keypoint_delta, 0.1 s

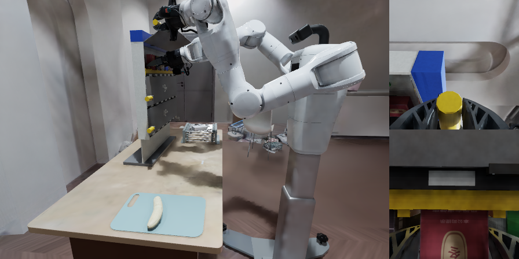R -210 -49 1030, -95 26 16, -17 0 -99, 55. L -146 -190 852, -77 1 64, 0 -100 0, 20. Camera 447, 0 27 96, 100 0 0

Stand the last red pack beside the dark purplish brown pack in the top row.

R500501500502500511498500489 L500500500500505500500496500
